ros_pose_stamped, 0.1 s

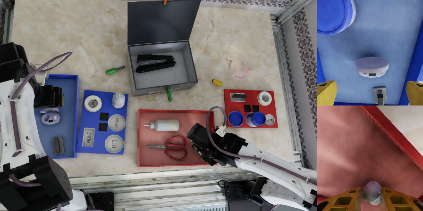R 162 -116 24, 4 -5 -100, -76 -65 1, 18. L 329 416 111, 0 1 -100, 4 -100 -1, 72. Camera 153 202 860, 20 -19 -96, -5 -98 19
right_pose: {position: {x: 0.1621, y: -0.1160, z: 0.0245}, orientation: {x: 0.908, y: -0.417, z: 0.026, w: 0.015}}
right_gripper: {position: 0.0175}
left_pose: {position: {x: 0.3294, y: 0.4160, z: 0.1110}, orientation: {x: -1.000, y: -0.018, z: 0.000, w: 0.004}}
left_gripper: {position: 0.0718}

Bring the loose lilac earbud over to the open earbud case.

right_pose: {position: {x: 0.1756, y: -0.1039, z: 0.0346}, orientation: {x: 0.908, y: -0.418, z: 0.032, w: 0.017}}
right_gripper: {position: 0.0119}
left_pose: {position: {x: 0.3293, y: 0.4159, z: 0.1112}, orientation: {x: -1.000, y: -0.017, z: 0.000, w: 0.004}}
left_gripper: {position: 0.0717}
